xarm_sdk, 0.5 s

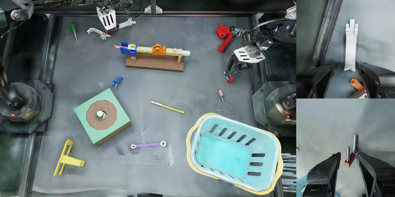R 136 -294 39, -21 45 -87, 31 -81 -50, 23. L 370 163 14, 17 -22 -96, -94 -32 -10, 42. Camera -248 -5 862, 32 2 -95, 2 -100 -2
right.set_servo_cartesian([135.7, -294.0, 39.0, -150.3, 1.8, 21.9])
right.set_gripper_position(318)
left.set_servo_cartesian([370.1, 163.0, 14.4, -174.2, -15.1, -72.8])
left.set_gripper_position(574)

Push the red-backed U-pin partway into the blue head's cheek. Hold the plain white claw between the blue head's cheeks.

right.set_servo_cartesian([134.8, -294.1, 38.9, -150.4, 1.8, 22.1])
right.set_gripper_position(0)
left.set_servo_cartesian([370.5, 162.5, 14.4, -173.9, -15.3, -72.8])
left.set_gripper_position(0)
